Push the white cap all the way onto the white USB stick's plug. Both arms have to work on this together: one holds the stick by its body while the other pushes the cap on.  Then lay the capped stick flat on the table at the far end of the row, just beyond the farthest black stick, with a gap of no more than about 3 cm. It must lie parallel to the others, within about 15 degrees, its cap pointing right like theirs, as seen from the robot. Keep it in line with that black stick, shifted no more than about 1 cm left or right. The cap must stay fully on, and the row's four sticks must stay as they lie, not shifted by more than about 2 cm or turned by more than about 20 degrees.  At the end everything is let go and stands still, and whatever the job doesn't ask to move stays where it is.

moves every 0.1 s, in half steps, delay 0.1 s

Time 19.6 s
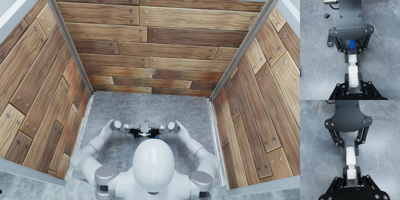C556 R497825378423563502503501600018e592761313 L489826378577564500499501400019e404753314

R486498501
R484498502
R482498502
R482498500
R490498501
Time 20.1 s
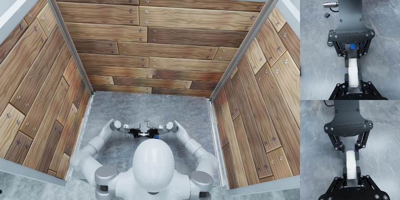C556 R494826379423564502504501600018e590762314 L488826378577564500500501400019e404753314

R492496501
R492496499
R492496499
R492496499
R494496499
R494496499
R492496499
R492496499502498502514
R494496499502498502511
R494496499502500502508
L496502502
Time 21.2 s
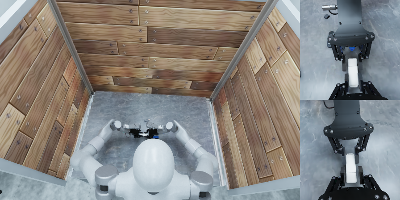C556 R493825379422563502503500600027e590762314 L489825378577563500499501400019e404753314

L496502502
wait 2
R516498500500500500509
R530492499500500500509
R566484497500504500506 L511500511
R596478494500508500500 L522502522
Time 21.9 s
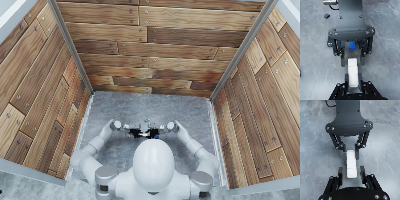C556 R497824378422563502503500600035e593761312 L489826379577564500500501400019e406753315

R616480492500514498500 L551500545502500500490
R615482488500518496500 L573500567
R615484486500520496500 L586498575504502500490
R613484486500520498500 L586502577
R597486490500516498500 L571508565504502500490
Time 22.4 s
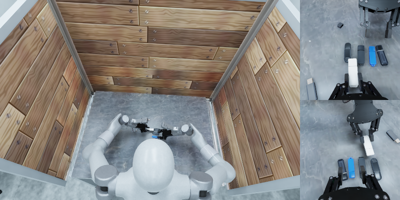C556 R526817376424563514518501598036e611755299 L506827395577564501499503400019e424755326

R579488490500514498500 L558512552
R550490495502510498500 L534516533
R534496496 L522510518
R512496499 L507508507
R504498500
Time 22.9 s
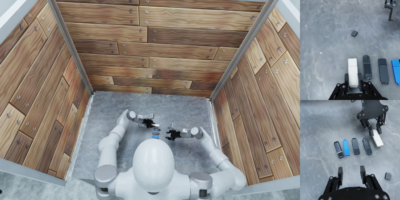C556 R538816374426564519525500597036e619750291 L515829402578563501499504400019e442754334

hold
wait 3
L502504498
L506510497500498502490
L508512495
L507514493500498500490
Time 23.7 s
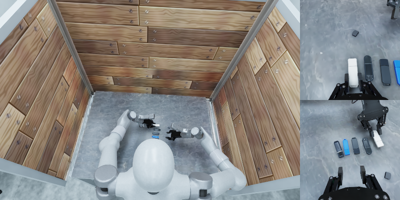C556 R538815374426564519525500597036e619750291 L516830402577564502499505400019e443754334

L508512497
L512510497
L512508499
L506508499
L502510500
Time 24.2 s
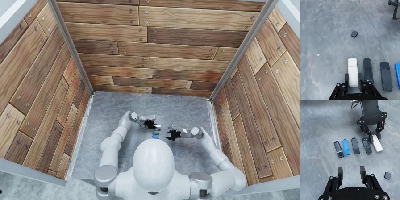C556 R538815374426564519525500597036e619750291 L518832402577564503500504400019e445755333

L500510500
L502510500
L500500500
L500500500500500500490
hold
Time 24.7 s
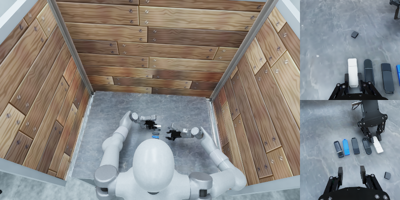C556 R538815374426564519525500597036e619750291 L519833402577563503499505400019e447754334

hold
L500502500500500500514
L500502500500500500508
L500502500500500500505
hold
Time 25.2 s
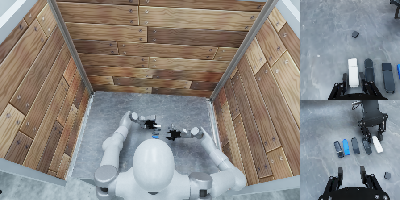C556 R538815374426564519525500597036e619750291 L519833402577563503499506400026e447754334

hold
hold
L498488498
L496476498
L474448503
L460426502
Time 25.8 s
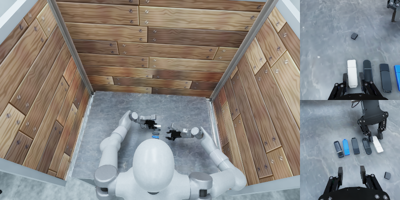C556 R538815374426564519525500597036e619750291 L518828401577564502499505400025e441754333

L450434505
L454450505
L466470504
L477482506
L490490503
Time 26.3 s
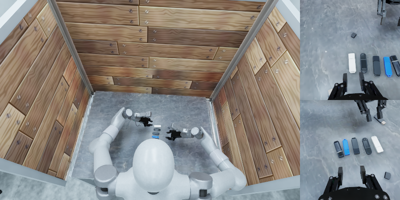C556 R538815374426564519525500597036e619750291 L508818401577564502499505400025e428752331

L496492504
L500494504
L500494504
L500494504
L500494504
L498496502
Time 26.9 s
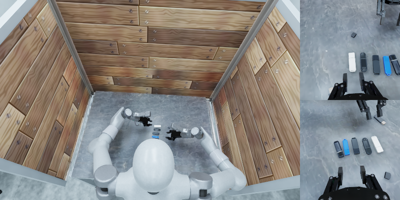C556 R538815374426564519525500597036e619750291 L508818402577564502499505400025e427751331

hold
hold
hold
hold
hold
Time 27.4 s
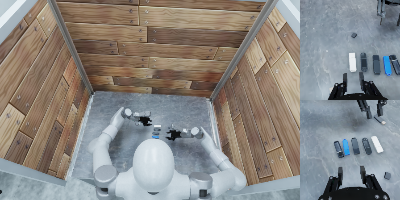C556 R538815374426564519525500597036e619750291 L508817402577563503499505400025e427751331

hold
hold
hold
hold
hold
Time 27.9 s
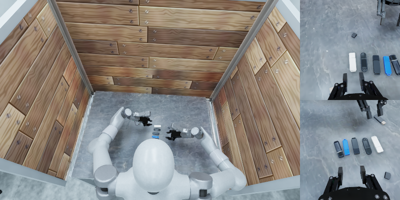C556 R538815374426564519525500597036e619750291 L508817402577563503499505400025e427751331

hold
hold
hold
hold
hold
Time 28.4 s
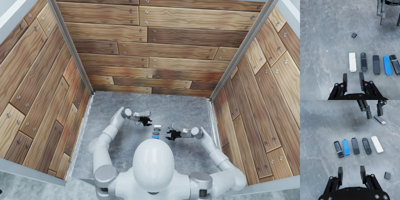C556 R538815374426564519525500597036e619750291 L508817402577563503499505400025e427751331

done
